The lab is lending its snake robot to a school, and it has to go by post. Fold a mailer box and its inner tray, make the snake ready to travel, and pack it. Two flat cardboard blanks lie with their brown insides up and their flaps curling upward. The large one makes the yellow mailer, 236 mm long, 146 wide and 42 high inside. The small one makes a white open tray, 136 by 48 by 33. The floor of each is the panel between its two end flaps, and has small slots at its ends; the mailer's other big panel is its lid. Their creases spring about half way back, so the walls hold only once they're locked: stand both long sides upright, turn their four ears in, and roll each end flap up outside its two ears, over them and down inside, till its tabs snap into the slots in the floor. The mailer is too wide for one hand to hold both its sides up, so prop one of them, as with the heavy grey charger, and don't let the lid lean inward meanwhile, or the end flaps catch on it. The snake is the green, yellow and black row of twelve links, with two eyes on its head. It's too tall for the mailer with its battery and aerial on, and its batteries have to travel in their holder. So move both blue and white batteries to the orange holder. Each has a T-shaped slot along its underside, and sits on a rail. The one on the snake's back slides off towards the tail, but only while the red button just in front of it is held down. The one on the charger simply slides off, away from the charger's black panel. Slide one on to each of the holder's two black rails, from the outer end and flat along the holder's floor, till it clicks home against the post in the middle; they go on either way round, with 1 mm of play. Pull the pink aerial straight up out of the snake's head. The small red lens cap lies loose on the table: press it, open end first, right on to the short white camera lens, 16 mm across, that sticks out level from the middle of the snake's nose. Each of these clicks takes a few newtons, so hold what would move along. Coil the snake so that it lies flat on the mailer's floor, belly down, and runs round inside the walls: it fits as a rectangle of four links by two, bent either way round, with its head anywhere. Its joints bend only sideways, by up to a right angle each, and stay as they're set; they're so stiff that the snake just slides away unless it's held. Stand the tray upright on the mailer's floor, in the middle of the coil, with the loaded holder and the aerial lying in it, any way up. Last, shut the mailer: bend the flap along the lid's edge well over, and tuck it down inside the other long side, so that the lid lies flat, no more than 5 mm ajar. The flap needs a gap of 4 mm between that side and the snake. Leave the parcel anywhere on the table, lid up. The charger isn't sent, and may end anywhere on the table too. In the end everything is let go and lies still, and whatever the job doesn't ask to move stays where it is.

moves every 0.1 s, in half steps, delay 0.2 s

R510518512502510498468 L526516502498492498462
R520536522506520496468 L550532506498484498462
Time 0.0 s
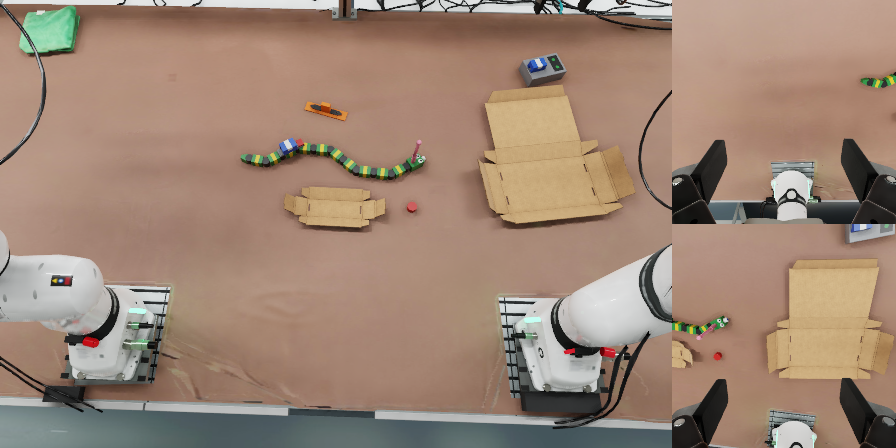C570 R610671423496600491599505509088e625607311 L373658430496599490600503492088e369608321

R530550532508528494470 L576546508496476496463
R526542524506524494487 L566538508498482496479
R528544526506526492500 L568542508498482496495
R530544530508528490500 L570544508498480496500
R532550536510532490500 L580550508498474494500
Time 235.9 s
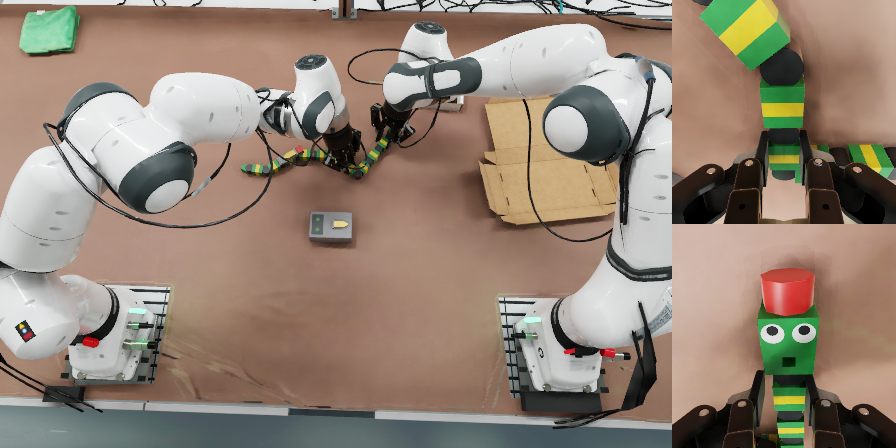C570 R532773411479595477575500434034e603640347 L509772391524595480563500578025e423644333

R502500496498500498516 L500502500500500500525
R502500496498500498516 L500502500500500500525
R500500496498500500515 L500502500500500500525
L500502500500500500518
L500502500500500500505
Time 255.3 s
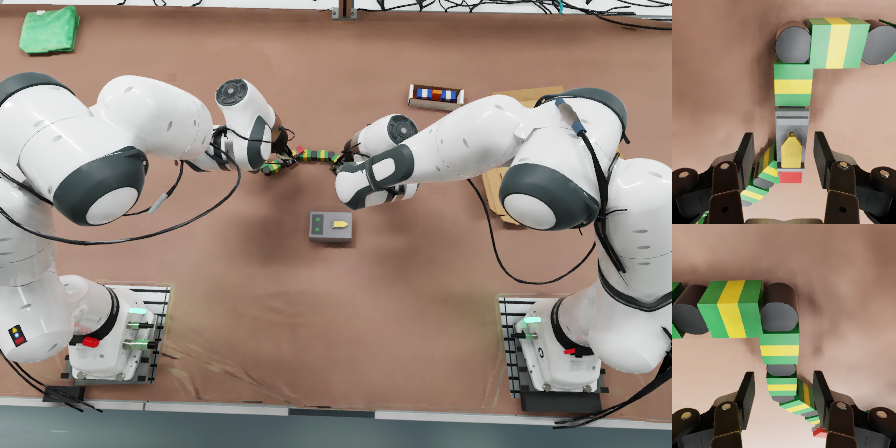C570 R501771396465589530436500423050e578635324 L467770398521597512448500585050e414624321

R494508504 L508518518
R494502504 L510514518
R494500504 L512510518
R496500504 L510510518
R496500504 L510510518
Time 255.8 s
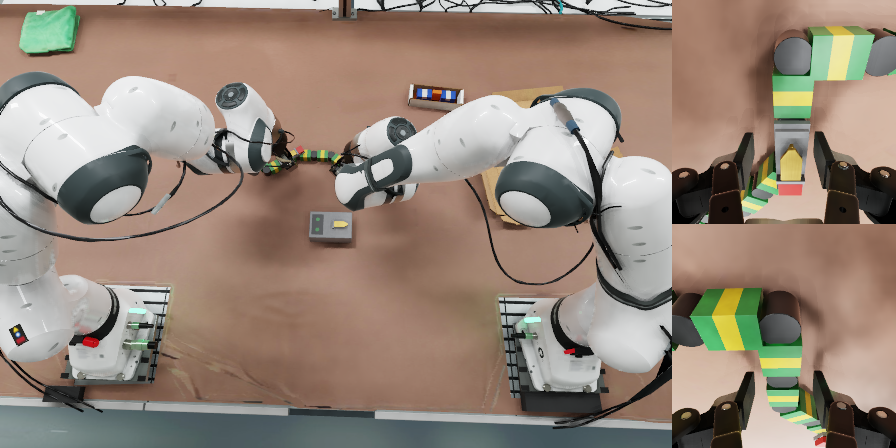C570 R501773396465589530436500423050e578636325 L467772398521597512448500585050e414625322

L508510516
L506510510
L504506504
hold
hold
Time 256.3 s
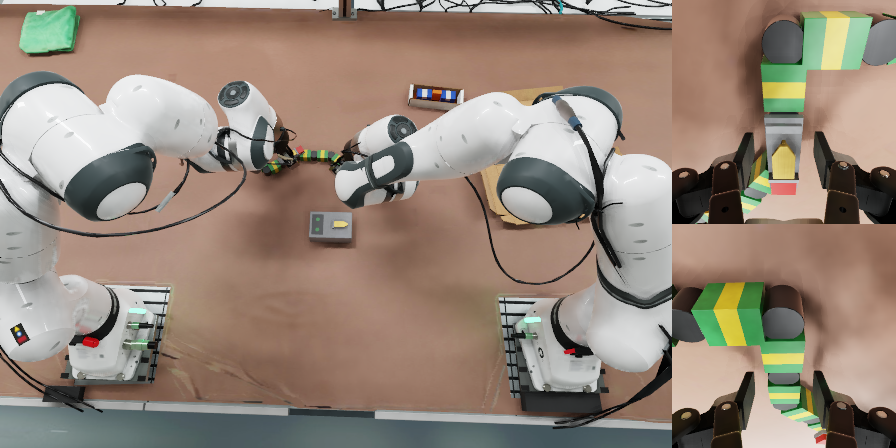C570 R501773397464589529436499423050e578636326 L468773400521597513448500585050e415627324

L500496496
L498496496
L498496496
L498496496
L498496496
L498496496
L498496496
L498496496
R500500500500498500484 L498496498500500500460
R500500500500498500484 L498496498500500500460
R500500500500498500485 L498496498500500500460
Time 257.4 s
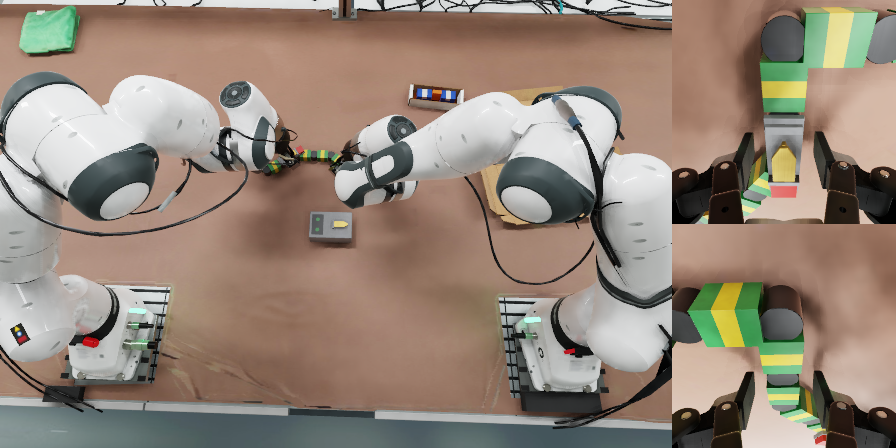C570 R501773397464589529436499423049e578636326 L468773400521597512448500585049e415628324

L498496498500500500467
R502500502 L498496498500500500475
R506500506 L498496498500500500475
R508500508 L498496498500508500475
R510500510 L498496500500516500490
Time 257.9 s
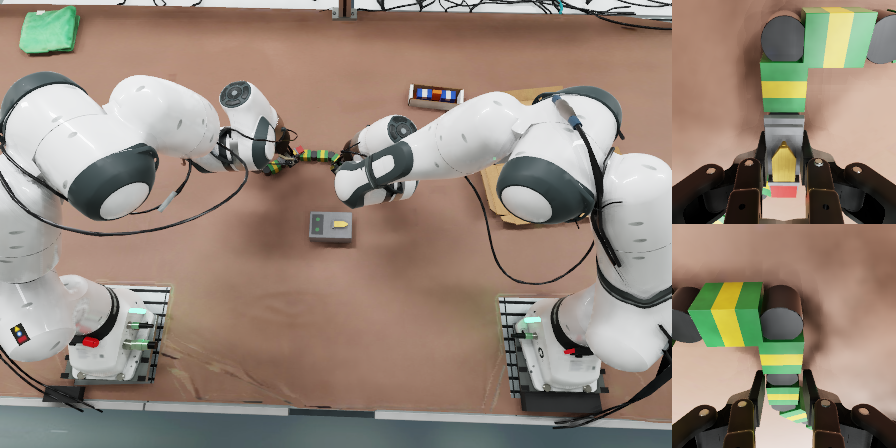C570 R501773397464589529437499423034e579636327 L468773400521597512448500585025e415627324

R506500506 L496496502500526500490
R506502504 L496496504500532500490
R506502506 L498496506500536500490
R508502506 L498496510500538500490
R508502508 L500496512500540500490
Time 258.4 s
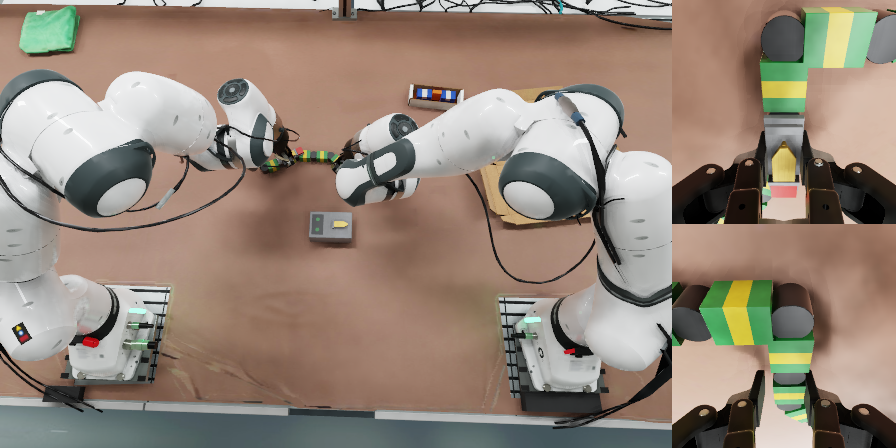C570 R501773397463588528437499422034e580636327 L467773400522597509461500592025e414627326

R510502508 L500496512500542500490
R510502508 L500496512500542500490
R508502506 L500498514500542500490
R506502502 L500498514500540502490
R504502500 L500500514500538502490
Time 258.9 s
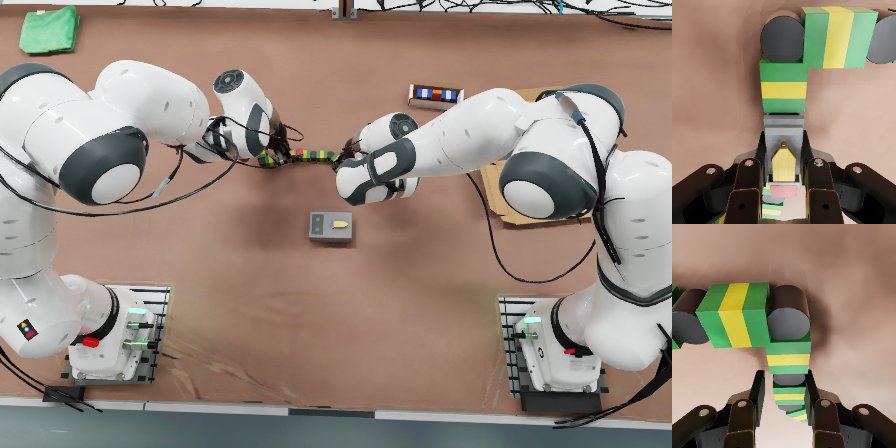C570 R501773398463588529437499422034e580636328 L467773401525597504482501598025e411627329

R504502500 L500502512500532502490
R504502500 L500504510502526502490
R504502500 L500506510502518502490
R504502500 L500508508500510502490
R500502494 L500508508500506502490
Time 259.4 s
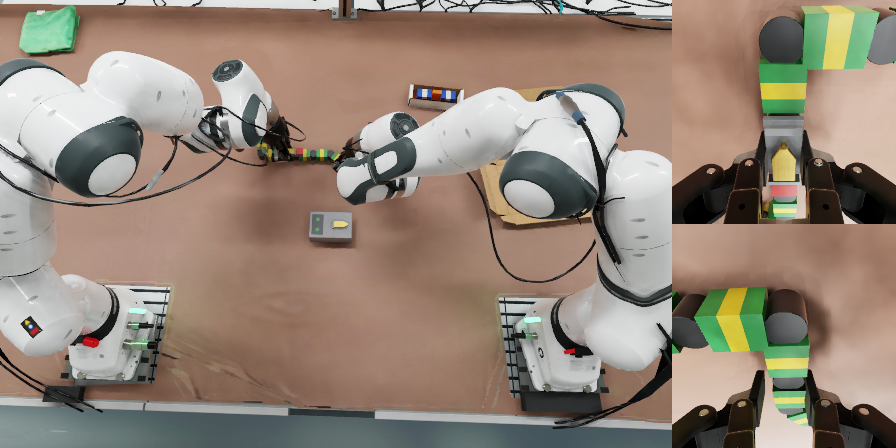C570 R501773398463588529437499422034e580636328 L467772402526597499503500600025e409627331

R496502490 L500508508500506502490
R496502490 L500508508
R496500490 L500508506
R494498492 L500508506
R494498492 L502510504
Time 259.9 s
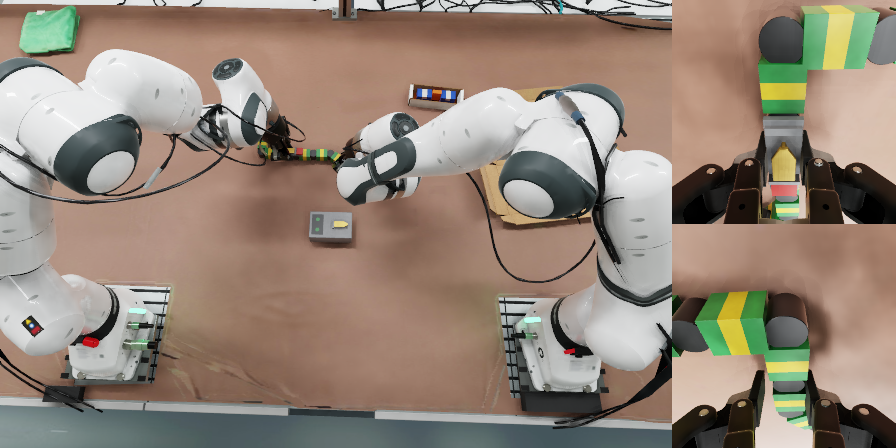C570 R502773398463589529437499422034e580637328 L467772402525597498505500600025e408627332

R494498492 L502510502
R494496490 L502510502
R492496492 L502508500
R492496492 L502504500
R494496492
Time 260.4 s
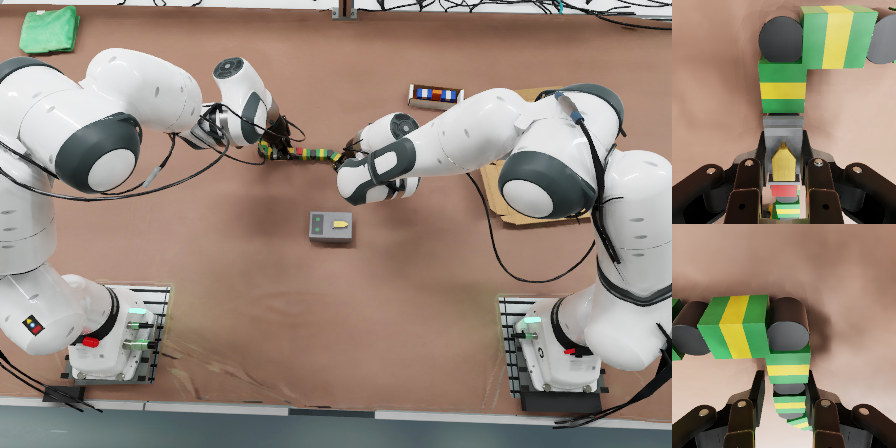C570 R502773398464589529437499422034e580637328 L467772403525597498506500600025e408628332

R494496494
R498496498
R500496500
R500496500
R500496500
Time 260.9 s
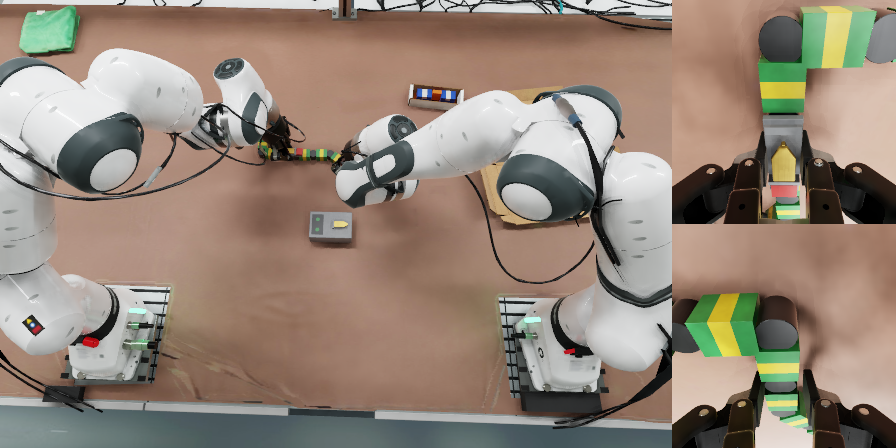C570 R501773397464589529438500422034e579637327 L467773403525597498507501600025e408628333

R500496500
R500496500
R500496498
hold
hold
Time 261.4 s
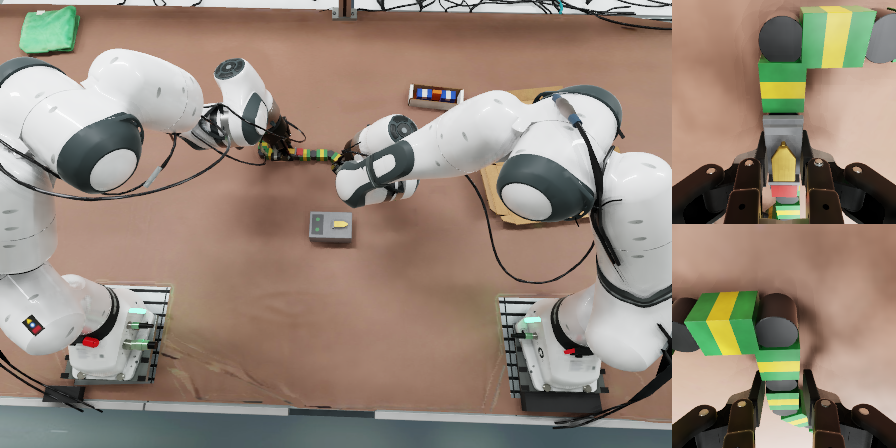C570 R501773397464589529437499422034e579637327 L467773403525597498506501600025e408628333

hold
hold
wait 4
R502500500500498500466 L498498502500498500514
R500500500500496500466 L498498500500498500509
R498498502500494500468 L498498504500498500509
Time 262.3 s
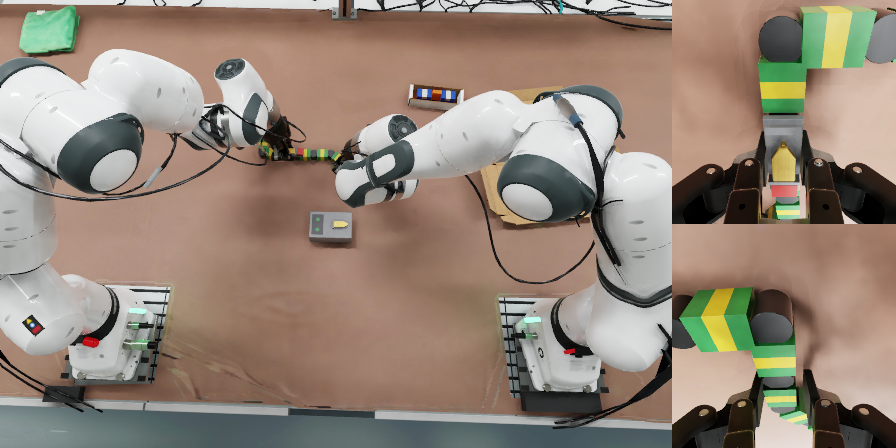C570 R501773397464588529437499423033e579637327 L467773403525597498506500600025e408628333

R494498500500492500475 L498500506
R496498502500484500475 L496502512498502502500
R496498504500476500475 L496504520498506502500
R498498506500466500490 L498504524498510502500
R500498508500458500490 L500506526498516500500
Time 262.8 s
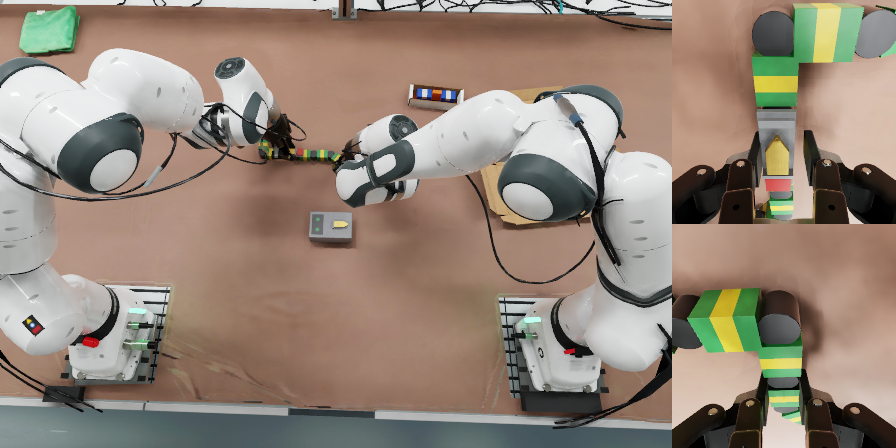C570 R501773397463589528439500421025e581636329 L468772404525597499506500600034e408628333

R500498510500454500490 L502508524498518500500
R500498508500452502490 L500510524498522500500
R496498506500452502490 L500512524498522500500
R494500506500452502490 L498512526498524500500
R492500508502452502490 L496514524498524500500
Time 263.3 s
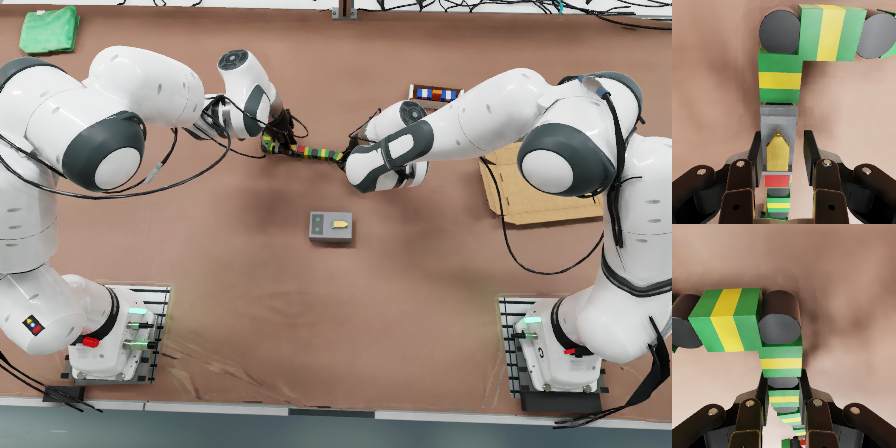C570 R503773398458589518459499409025e589636336 L469771407524597497514499599034e409629334

R488500510502452502490 L496514524498524500500
R484502514500452504490 L496514524498524500500
R482502518500452504490 L498514524498524500500
R482502522500454506490 L500514526498524500500
R482502522500454506490 L500514526498524498500
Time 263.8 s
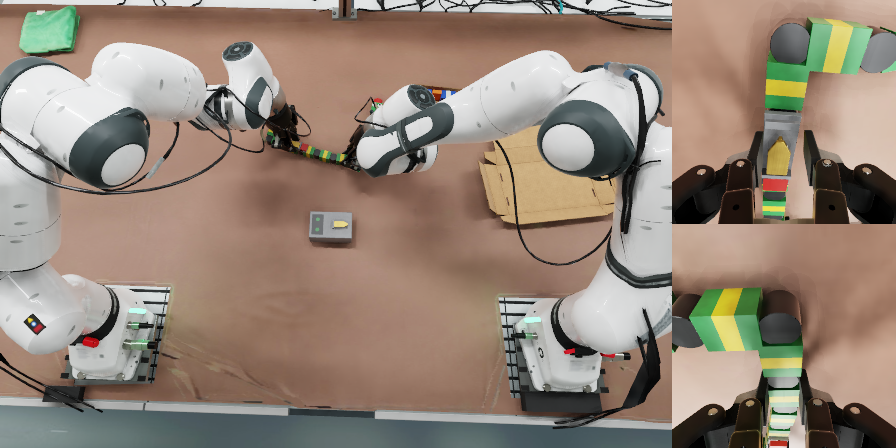C570 R505772398456589506485499401025e597637342 L470771410523597494526499596034e409631336

R480502522500454506490 L502514524496524498500
R480502522500454506490 L502514524496524498500
R480502522500454506490 L504514524498524498500
R480502522500454506490 L506514524498524498500
R480502522500454506490 L508514522498524498500
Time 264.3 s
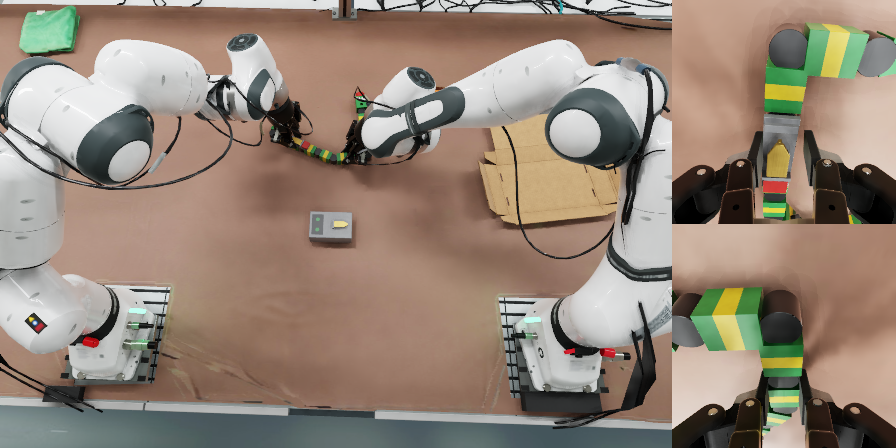C570 R505772399455589495509498400025e601639346 L471771413522597492537500593034e409634338

R480502524500454506490 L510514522498522498500
R480502524500454506490 L510514522498522498500
R480502526500454506490 L510514522496524498500
R480502526500454508490 L512514520496524498500
R480502526500454508490 L512514522496524498500
